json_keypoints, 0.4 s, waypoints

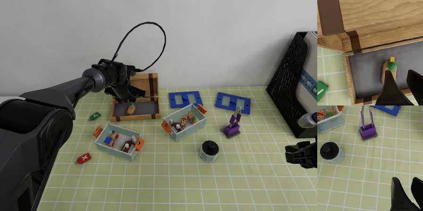R 225 -279 164, 57 5 -82, 9 -100 0, 21. L 498 169 74, 39 -5 -92, -14 -99 -1, 24. Camera 13 42 567, 67 2 -74, 0 -100 -3
{"right": {"points": [156.1, -285.1, 261.9, 222.9, -258.3, 163.7, 226.7, -299.1, 163.7]}, "left": {"points": [451.1, 174.8, 183.7, 495.1, 147.6, 73.3, 501.3, 190.9, 73.8]}}

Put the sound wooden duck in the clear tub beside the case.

{"right": {"points": [156.2, -285.0, 261.8, 222.9, -258.2, 163.6, 226.6, -299.2, 163.6]}, "left": {"points": [464.1, 179.5, 147.5, 506.5, 146.9, 37.9, 515.6, 189.4, 37.5]}}
